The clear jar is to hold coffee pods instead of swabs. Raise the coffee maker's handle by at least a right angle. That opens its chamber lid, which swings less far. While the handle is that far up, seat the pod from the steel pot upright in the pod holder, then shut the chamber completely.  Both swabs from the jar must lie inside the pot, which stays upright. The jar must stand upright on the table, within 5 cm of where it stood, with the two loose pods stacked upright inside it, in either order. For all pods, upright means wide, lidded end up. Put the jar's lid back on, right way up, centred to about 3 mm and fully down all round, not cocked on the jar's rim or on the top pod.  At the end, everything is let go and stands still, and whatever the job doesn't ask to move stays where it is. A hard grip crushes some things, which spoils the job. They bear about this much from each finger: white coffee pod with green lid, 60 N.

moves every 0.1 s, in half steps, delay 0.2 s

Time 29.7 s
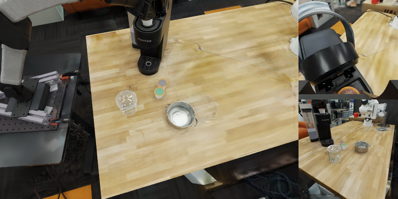C563 R500585384561549563572500430046

R504532499496500504500
R504528499
R503526500
R504524499
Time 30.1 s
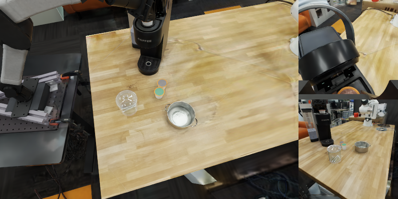C563 R500587384560550562572501430046

R504520499
R504516501
R504512501
R504508501
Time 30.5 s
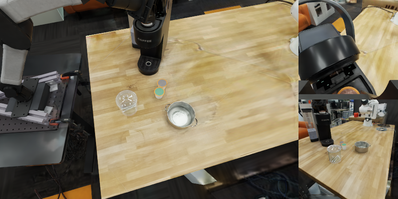C563 R500589384560552562571501430046

R503504500
R501502501
hold
hold
